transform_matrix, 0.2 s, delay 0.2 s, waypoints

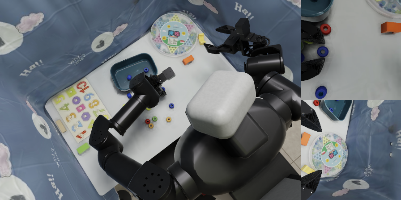R 378 -352 247, 80 17 -57, 24 -97 4, 92. L 349 -66 18, -6 -39 -92, -99 14 0, 35. Camera 117 188 1157, 19 -14 -97, -60 -80 0
right matrix: 0.547 0.237 0.803 0.378 0.167 -0.971 0.173 -0.352 0.820 0.040 -0.570 0.247; gripper: 0.092
left matrix: -0.125 -0.991 -0.057 0.349 -0.912 0.137 -0.386 -0.066 0.390 0.003 -0.921 0.018; gripper: 0.035

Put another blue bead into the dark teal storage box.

left matrix: -0.124 -0.990 -0.059 0.348 -0.912 0.138 -0.385 -0.067 0.390 0.006 -0.921 0.014; gripper: 0.010
